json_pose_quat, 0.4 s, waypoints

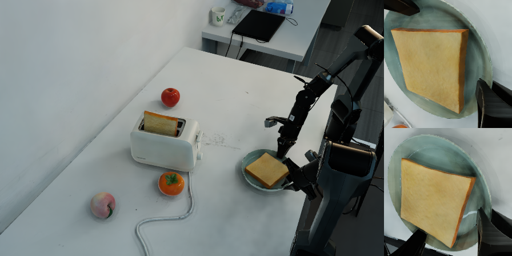R 162 -91 33, 9 44 -89, -20 -87 -45, 5. L 108 37 34, 43 -12 -89, -80 41 -44, 5. Camera 103 773 935, 31 -65 -69, -90 -44 1
{"right": {"position": [0.162, -0.091, 0.033], "rotation": [0.228, -0.967, 0.110, -0.020], "gripper": 0.005}, "left": {"position": [0.108, 0.037, 0.034], "rotation": [0.155, -0.516, 0.825, -0.169], "gripper": 0.005}}

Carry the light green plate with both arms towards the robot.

{"right": {"position": [0.165, -0.091, 0.020], "rotation": [0.227, -0.967, 0.111, -0.023], "gripper": 0.000}, "left": {"position": [0.107, 0.037, 0.020], "rotation": [0.149, -0.514, 0.828, -0.169], "gripper": 0.000}}
